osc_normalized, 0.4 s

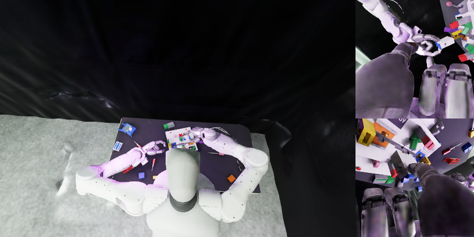R 477 -41 154, -11 37 -92, -96 -29 0, 18, tips -37 -82 197, -34 -106 195, -18 -75 99, 1 -78 91, 19 -87 80. L 363 141 196, -6 -98 -16, 95 0 -32, 29, tips -44 77 197, -42 114 197, -17 75 101, 3 76 93, 21 82 84. Camera -86 36 1324, 53 2 -85, 8 -100 2

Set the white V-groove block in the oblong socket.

[-0.008, 0.094, -0.077, 0.081, 0.014, 0.008, 0.72, 0.000, 0.000, 0.000, 0.000, 0.000, 0.000, 0.000, 0.000, 0.000, 0.000, 0.000, 0.000, 0.000, 0.000, 0.000, 0.000, 0.000, 0.000, 0.000, 0.000, 0.000, 0.35, 0.000, 0.000, 0.000, 0.000, 0.000, 0.000, 0.000, 0.000, 0.000, 0.000, 0.000, 0.000, 0.000, 0.000, 0.000]
